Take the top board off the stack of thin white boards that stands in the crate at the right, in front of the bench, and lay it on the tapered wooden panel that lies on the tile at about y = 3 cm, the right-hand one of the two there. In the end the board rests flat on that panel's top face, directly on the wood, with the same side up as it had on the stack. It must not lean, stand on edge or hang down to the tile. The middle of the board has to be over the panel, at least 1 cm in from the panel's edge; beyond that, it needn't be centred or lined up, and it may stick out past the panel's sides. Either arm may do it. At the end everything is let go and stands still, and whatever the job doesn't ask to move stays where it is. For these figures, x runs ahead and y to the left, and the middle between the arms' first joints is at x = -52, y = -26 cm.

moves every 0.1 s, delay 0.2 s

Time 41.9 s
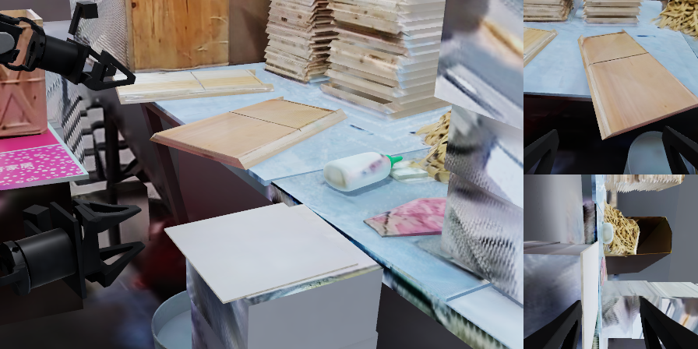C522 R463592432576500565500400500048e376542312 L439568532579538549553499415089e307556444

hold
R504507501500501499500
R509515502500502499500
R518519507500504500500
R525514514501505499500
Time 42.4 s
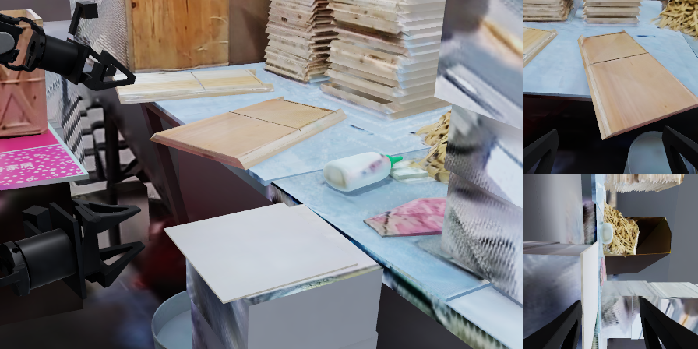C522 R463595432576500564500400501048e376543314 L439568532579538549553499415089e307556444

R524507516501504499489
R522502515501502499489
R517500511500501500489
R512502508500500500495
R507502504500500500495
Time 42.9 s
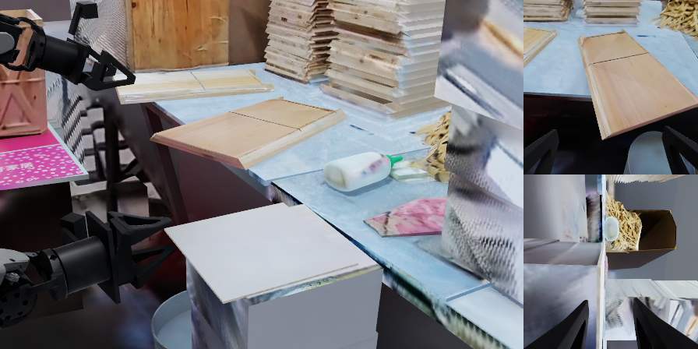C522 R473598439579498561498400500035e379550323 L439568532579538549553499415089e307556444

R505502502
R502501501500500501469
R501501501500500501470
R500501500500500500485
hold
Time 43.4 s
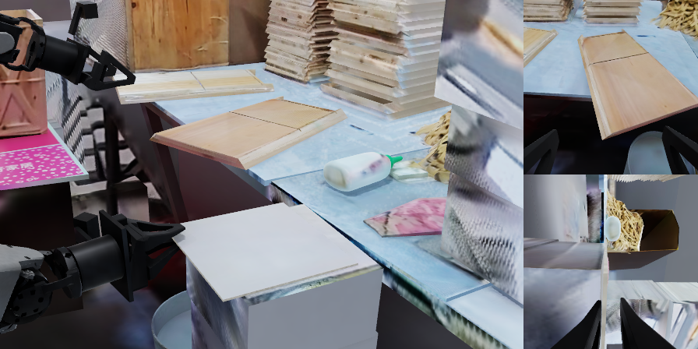C522 R476599440579499561499400500003e381551324 L439568532579538549553499415089e307556444

hold
hold
hold
hold
hold
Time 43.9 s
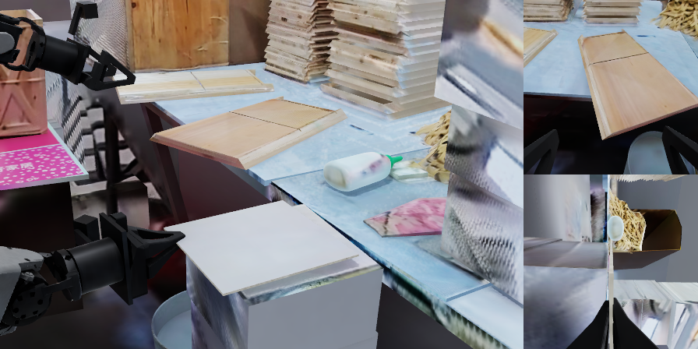C522 R475600439579499561499400501003e381551324 L439568532579538549553499415089e307556444

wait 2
R497492500
R493484500
R484474511500494500497
R476470521500489500497
R474473540500484500497
R477476555500481500497
R485483566500480500497
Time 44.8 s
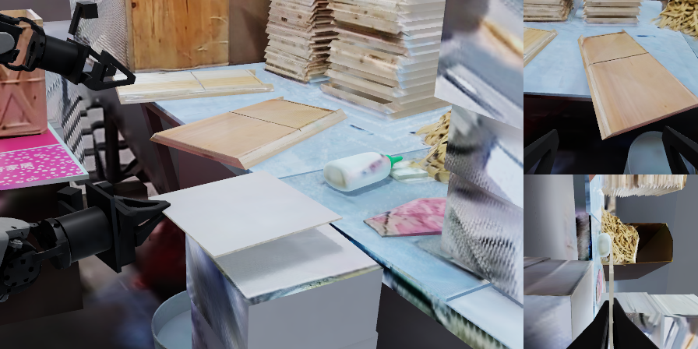C522 R467589448571499570500400499003e384550322 L439568532579538549553499415089e307556444

R500485542501488498497
R503490541500489498497
R500497528499492499497
R496503539499489500497
R501499531501492499497
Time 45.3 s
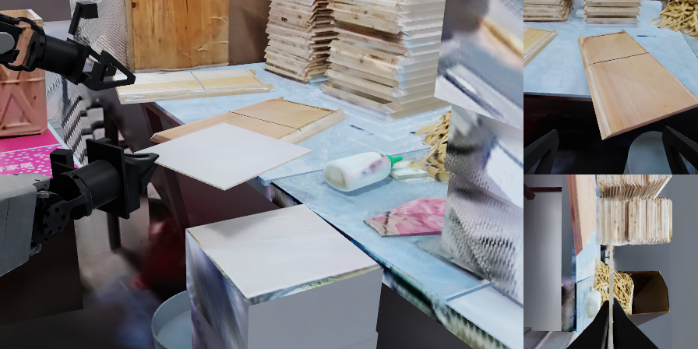C522 R461584473550500587501400500003e395555329 L439568532579538549553499415089e307556444

R503500542500490499497
R502498534500492499497
R505501541500490499497
R505501533501492499497
R505506541500490500497
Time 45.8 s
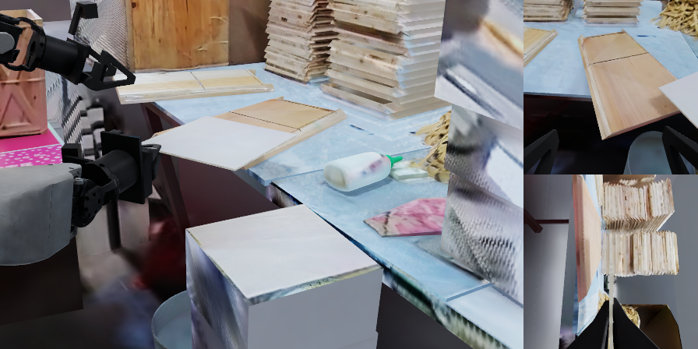C522 R461585490536500593500400499003e404560340 L439568532579538549553499415089e307556444

R506502533500493500497
R509505539500492500497
R511507543501491500497
R512512538500492500497
R514506530501495499497
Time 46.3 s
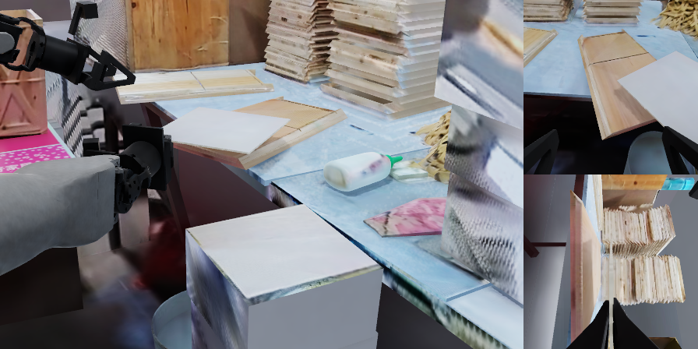C522 R462590508520501598500400501003e414563354 L439568532579538549553499415089e307556444

R507500516
R502501506
hold
R498502499
R498502499
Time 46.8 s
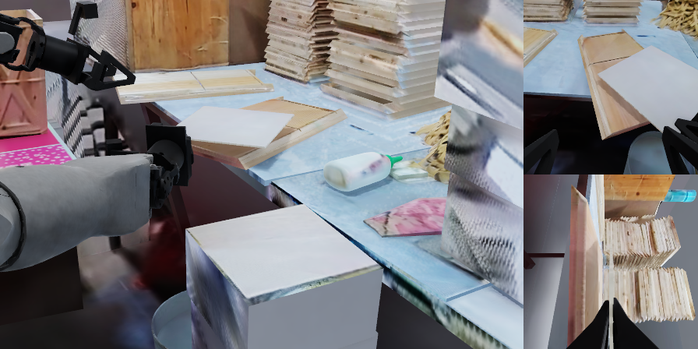C522 R467591516516499599499400499003e420564364 L439568532579538549553499415089e307556444

R498502499
hold
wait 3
R501506500
R500511500
R500513500
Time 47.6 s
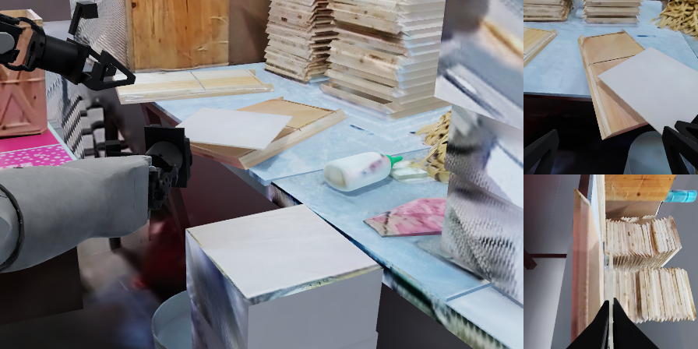C522 R466591516515499599499400499003e419564364 L439568532579538549553499415089e307556444

R500511501
R500507501
R500504502
R500502502
hold
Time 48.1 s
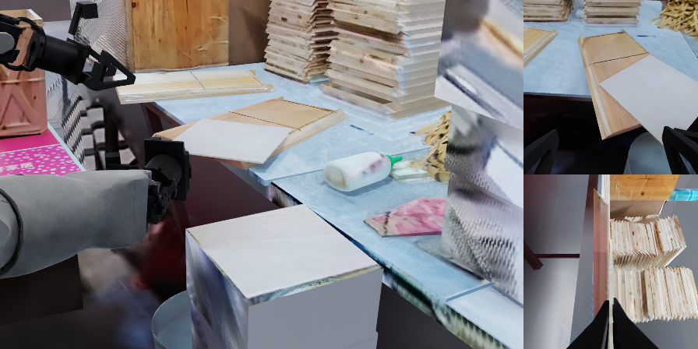C522 R466597515516499599500400499003e419564365 L439568532579538549553499415089e307556444

hold
hold
hold
R500501500499500500517
R500501499500500500517
R499500494500500500530
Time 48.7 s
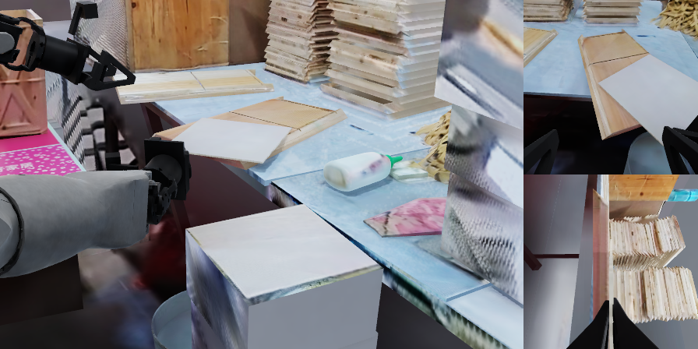C522 R466597516516499599500400499005e419564365 L439568532579538549553499415089e307556444

R498501489500500500519
R497501478500500500522
R496503468499500500514
R495506464499500501508
R497505466
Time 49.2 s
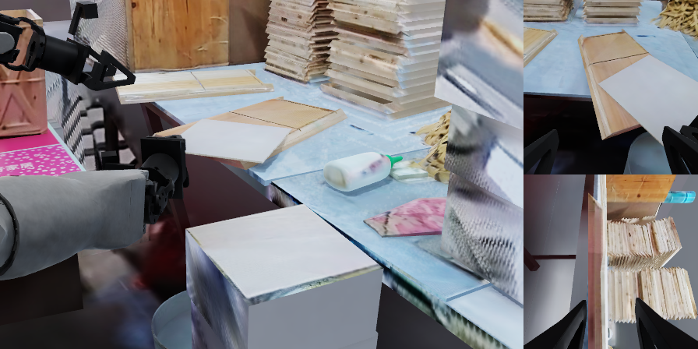C522 R464596511514498599500400498046e418564361 L439568532579538549553499415089e307556444

R499502476
R499500485
R501500492
R501498496
R502498498
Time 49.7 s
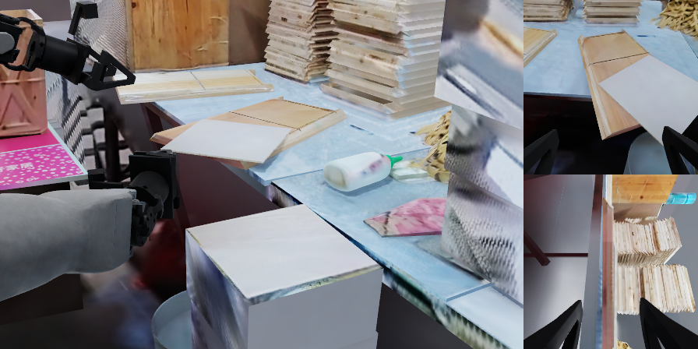C522 R462598500514500599500400500047e417562351 L439568532579538549553499415089e307556444

R502499499
R502499499
R502499499
R502499499
hold
hold
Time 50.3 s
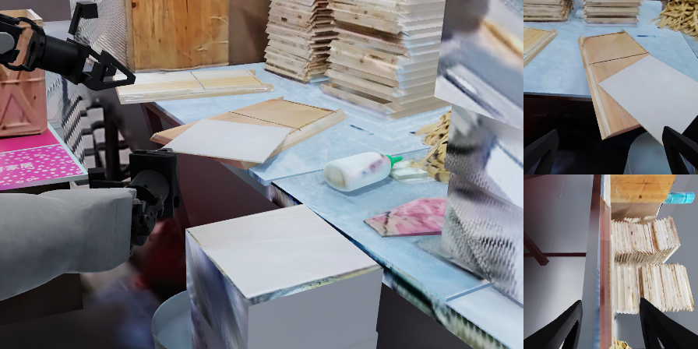C522 R463597500515499599500400499047e417562351 L439568532579538549553499415089e307556444

hold
hold
hold
hold
hold
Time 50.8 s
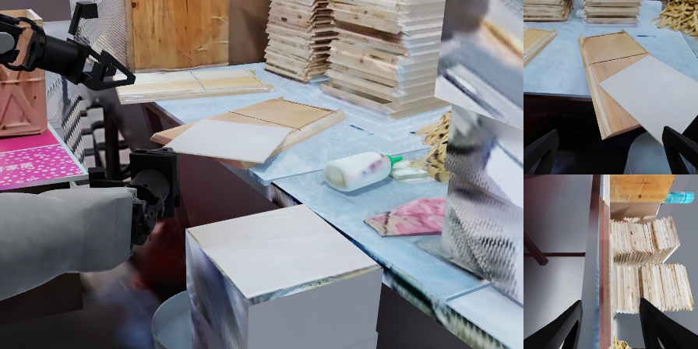C522 R463597500515499599500400499047e417562351 L439568532579538549553499415089e307556444

hold
hold
hold
hold
hold
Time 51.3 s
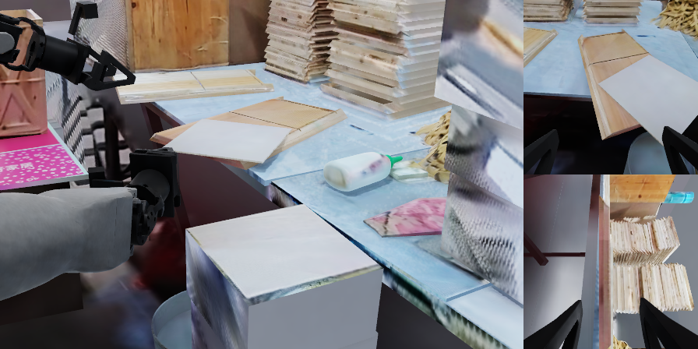C522 R463597500515499599500400499047e417562351 L439568532579538549553499415089e307556444

hold
hold
hold
hold
hold
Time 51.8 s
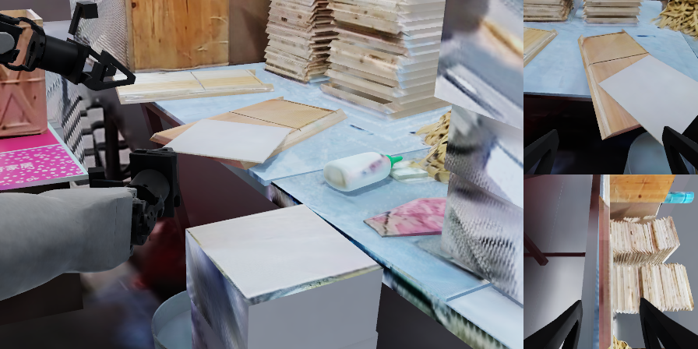C522 R463597500515499599500400499047e417562351 L439568532579538549553499415089e307556444

done
